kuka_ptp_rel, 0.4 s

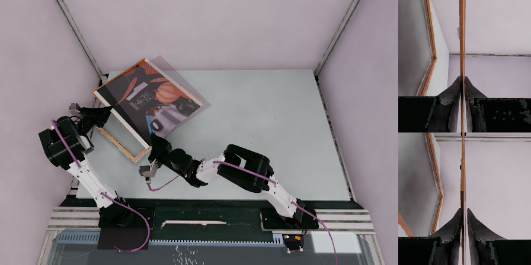R joints 68 129 67 60 12 -89, 284 212 146, 56 83 -2, 3 1 100, 6. L joints 36 124 52 71 64 -90, 437 419 139, 88 -47 -1, 2 1 100, 4. Camera -156 -8 970, 49 4 -87, 1 -100 -4

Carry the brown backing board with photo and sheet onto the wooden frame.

R: PTP_REL {A1 -0.67, A2 0.98, A3 -0.03, A4 1.00, A5 -1.72, A6 -0.14}
R: GRIP(0.0)
L: PTP_REL {A1 0.37, A2 0.69, A3 -0.62, A4 1.46, A5 -0.64, A6 0.28}
L: GRIP(0.0)
